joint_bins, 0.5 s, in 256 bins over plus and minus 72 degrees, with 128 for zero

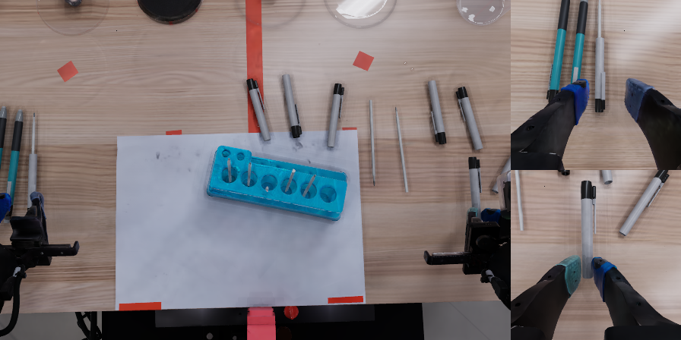R joints -34 30 1 98 27 -3 -30, 184 -253 40, 53 -1 -85, 1 -100 2, 9. L joints 30 -20 -14 89 -21 -13 19, 219 269 44, 69 -2 -72, -1 -100 2, 28. Camera 157 8 698, 13 -1 -99, -3 -100 0

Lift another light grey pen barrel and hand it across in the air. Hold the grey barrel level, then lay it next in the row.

116 138 130 137 121 138 143 0 133 122 127 151 113 119 151 80
